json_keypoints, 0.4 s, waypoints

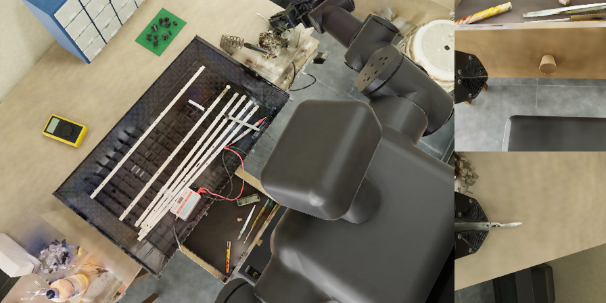R 441 -629 19, 59 -7 -80, -12 -99 0, 10. L -3 193 -91, 58 1 -82, -82 0 -58, 0. Camera 125 142 1173, 14 -20 -97, -82 -57 0
{"right": {"points": [370.0, -620.8, 115.5, 442.8, -614.3, 19.1, 439.1, -644.1, 19.0]}, "left": {"points": [-72.2, 191.7, 7.3, -11.4, 192.6, -96.6, 5.0, 192.7, -85.0]}}

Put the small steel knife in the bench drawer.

{"right": {"points": [366.0, -620.8, 166.6, 437.6, -619.2, 69.7, 435.1, -639.1, 69.7]}, "left": {"points": [-72.3, 192.2, 7.2, -11.4, 192.9, -96.6, 5.0, 192.9, -85.1]}}
